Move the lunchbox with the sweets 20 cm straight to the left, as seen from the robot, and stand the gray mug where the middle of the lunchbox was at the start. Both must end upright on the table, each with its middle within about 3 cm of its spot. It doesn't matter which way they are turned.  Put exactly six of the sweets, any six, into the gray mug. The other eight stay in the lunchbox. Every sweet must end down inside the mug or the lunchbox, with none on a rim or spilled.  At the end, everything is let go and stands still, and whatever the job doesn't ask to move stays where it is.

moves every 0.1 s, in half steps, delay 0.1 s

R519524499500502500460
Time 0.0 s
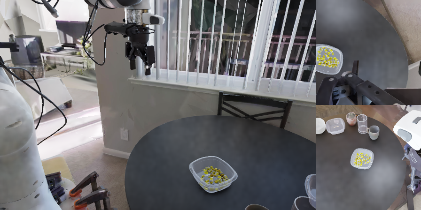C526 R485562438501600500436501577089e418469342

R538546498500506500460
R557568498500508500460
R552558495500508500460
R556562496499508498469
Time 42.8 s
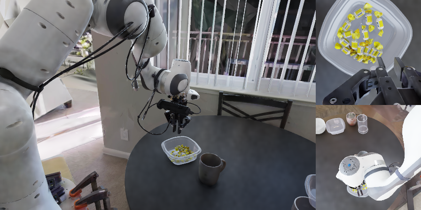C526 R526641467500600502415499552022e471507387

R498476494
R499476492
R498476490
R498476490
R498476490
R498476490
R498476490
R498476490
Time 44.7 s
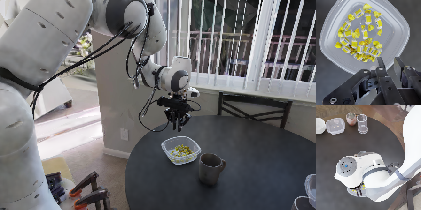C526 R526638467499600500415499553022e471506387

R495500493
R493502494
R497502497
hold
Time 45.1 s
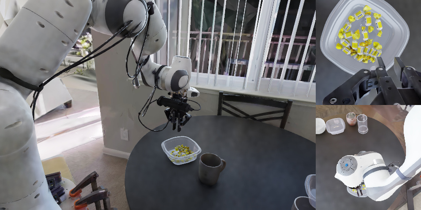C526 R526638466499600499415499553022e471506387

hold
hold
R494526489501498497500
R487554477
R487558477
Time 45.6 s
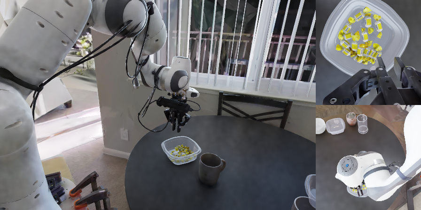C526 R525639465499600499415499552022e471506387

R489574476
R494584479504498499500
R499576485
R503580492
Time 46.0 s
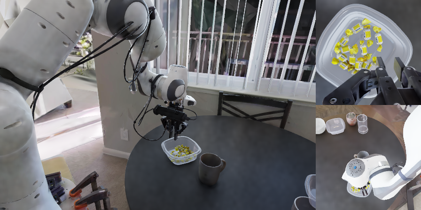C526 R521648460498600498414499552022e472507387

R508576499
R512572504
R514564508
R517556511
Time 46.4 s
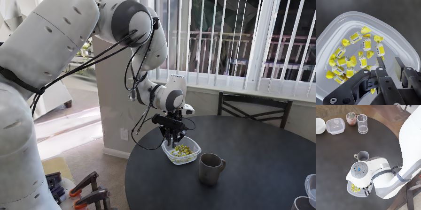C526 R520657458497600499414498552022e474511388

R518550514
R521544516
R522542517
R522540517502498495500
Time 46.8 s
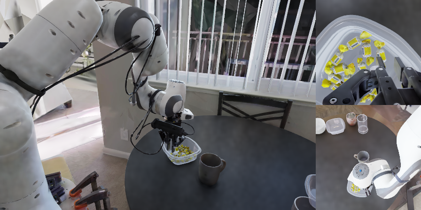C526 R519662457497600499414498552022e475515389

R522540517502498495500
R522540517502500495500
R522536517502500493500
R522530517502500493500
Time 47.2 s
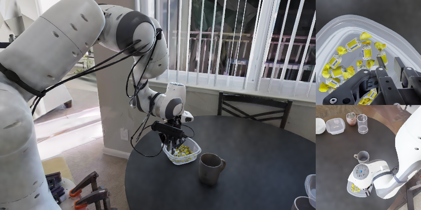C526 R519665457497600499414498552022e476517390

R522526517502498493500
R520522518
R521520516
R521520516
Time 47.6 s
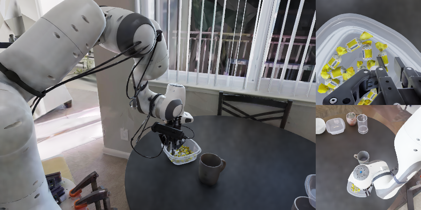C526 R520666458497600499414498551022e476518391

R521520516
R519520516
R519520516
R518520514
R518520514
R518520514
R518520514
R518520514
R516518513
R511514511
R507510506
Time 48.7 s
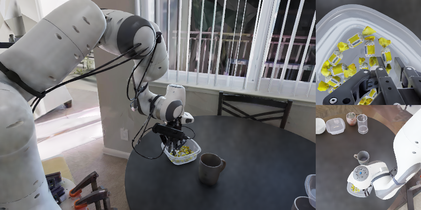C526 R521667459499600500414500551022e476519392

R503508501
hold
hold
R499496496
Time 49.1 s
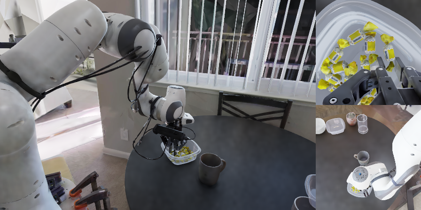C526 R522669460500600500414500551022e476521393

R499496496
R499496496
R499496496
R499496498
R499496496
R499496496
R499496496
R499496498499502503478
R499498498499502503478
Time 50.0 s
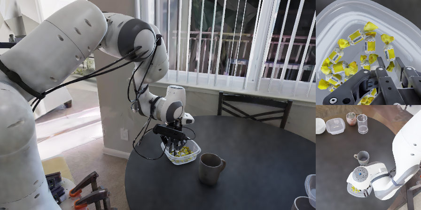C526 R522669460500600500414500551020e476521393

R497498497499500503482
R495498498499500503487
R495498498499500503487
R495498498499500503487
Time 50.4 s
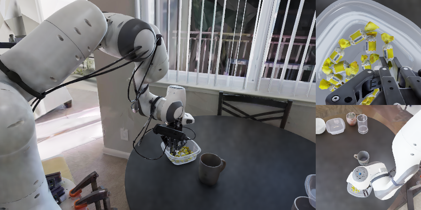C526 R523669460500600500414500551014e476521393

R495498498
R495498498
R495498498
R495498498
R495498498
R496498500
R496498500
R496498500
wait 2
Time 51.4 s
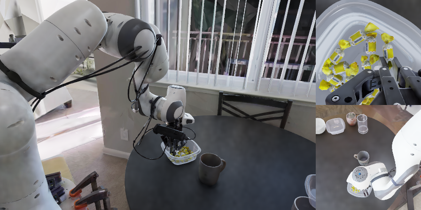C526 R522669459500600499414500551014e476521393

R498456501
R498414501
R498368501507498497490
R497334499514496492490
R502322478522494490490
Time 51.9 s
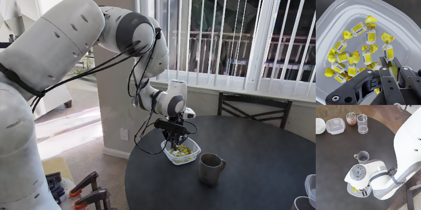C526 R524660462501600501414500551014e475515390

R508322459527490487490
R523362438529490487490
R535402423527490486490
R542434418525490486490
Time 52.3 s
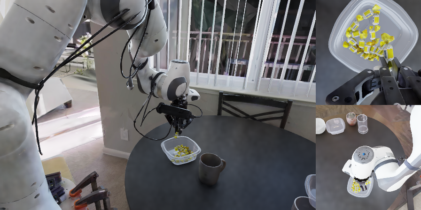C526 R529636459506599513413499549014e472500379

R528460438519492488490
R533476445519492488490
R540482446521492488490
R551484442523492487490
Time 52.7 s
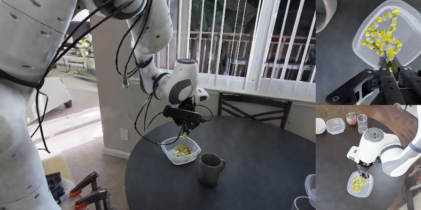C526 R536631449510597522411499546014e473494369

R545486449519494488490
R550488447514494491490
R551492449508496493490
R559494448507496495490
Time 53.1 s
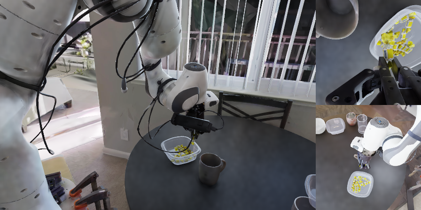C526 R544630439513595529410499544014e477494360

R550494462507498495490
R553498460505498496490
R559502458505496496490
R568506453
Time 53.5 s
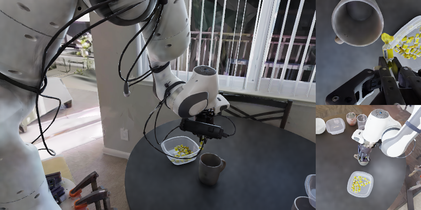C526 R552630431514594530410499544014e480495354

R559506463
R544532470
R528556479
R518572487
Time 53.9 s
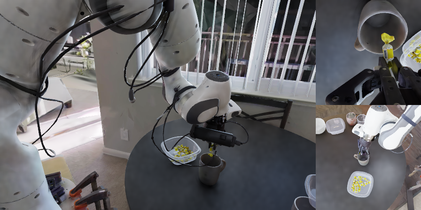C526 R559632423514594530410499544014e483497350

R518562491
R522556496502498495490
R522548500502498493490
R522542502501498491490
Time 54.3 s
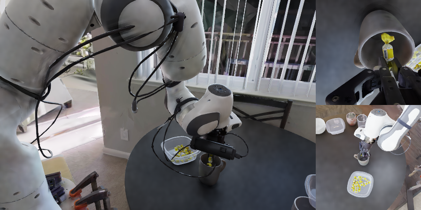C526 R558642420511594531410496544014e488503349

R520536503501496491490
R519532504501496491490
R519526504501496491490
R519522504500496489490
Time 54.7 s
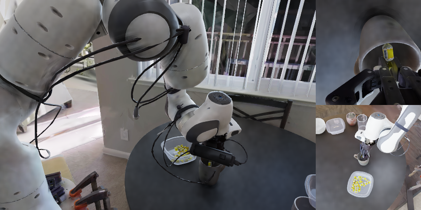C526 R558648420511594531410495544014e491507349

R519522504500496489490
R519520504500496489490
R519520504499496492490
R519514504499496492490
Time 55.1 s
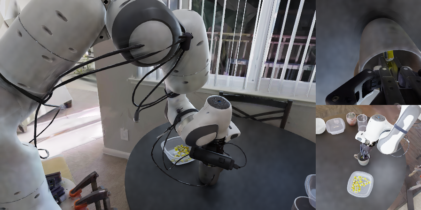C526 R558651420511594532410496544013e492509350

R519508504498496490490
R519504504498496490490
R519502504500496489490
R518500502501496491490
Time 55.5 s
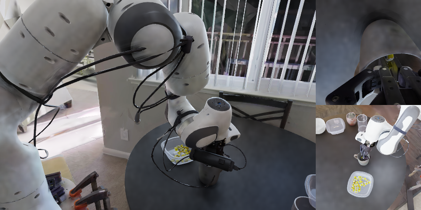C526 R558652420511594531410496544013e492510350

R518500502501496491490
R516500503501496491490
R516500503501496491490
R516500503501496491490
R516500503501496491490
R516500503501496491490
R513502499500498494490
R508504499
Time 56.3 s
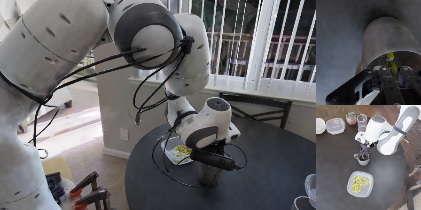C526 R559652420513594532410498543013e492510350

R506502500
R505500502
hold
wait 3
R499482496499500498514
